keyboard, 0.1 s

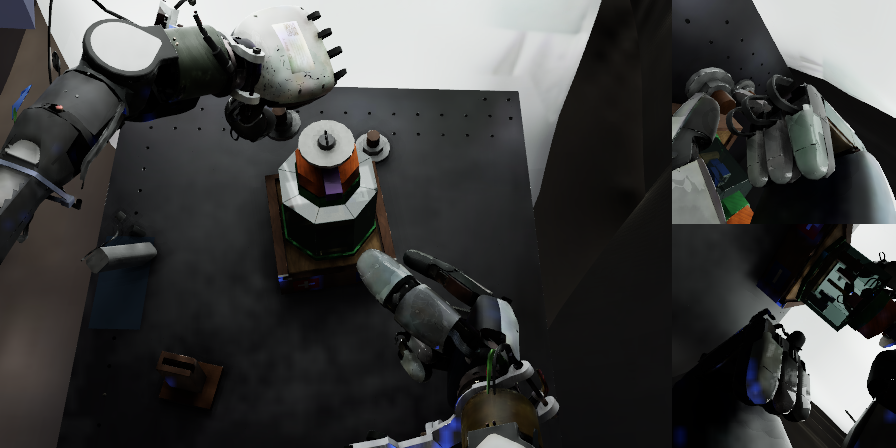R 55 581 257, -31 -26 92, -50 -78 -38, 68, tips 37 118 69, 41 24 77, 23 74 2, 36 73 -13, 47 71 -29. L -63 615 457, 13 99 -7, 77 -6 63, 13, tips 34 -90 74, 32 -48 77, 25 -73 17, 41 -70 5, 56 -67 -8. Camera 701, 0 89 46, 100 0 0

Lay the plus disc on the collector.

R> z5 L> d3 r21 s6 i1 e2 l1 x13
